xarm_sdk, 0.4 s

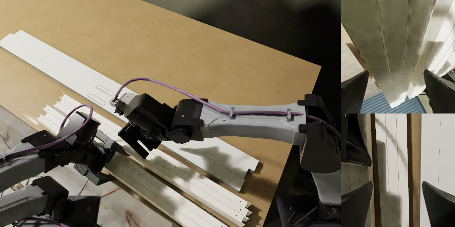R 175 137 119, 40 53 -75, 82 -57 4, 72. L 121 220 47, 25 -38 -89, 75 -51 42, 81. Camera -165 60 747, 57 0 -82, 0 -100 0
right.set_servo_cartesian([174.7, 136.7, 118.9, 177.1, -41.7, 57.3])
right.set_gripper_position(708)
left.set_servo_cartesian([121.5, 219.6, 47.2, 154.5, 8.8, 51.6])
left.set_gripper_position(789)

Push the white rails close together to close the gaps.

right.set_servo_cartesian([158.8, 105.0, 167.5, 179.8, -43.5, 56.9])
right.set_gripper_position(770)
left.set_servo_cartesian([127.4, 215.3, 49.5, 151.3, 8.8, 51.6])
left.set_gripper_position(791)
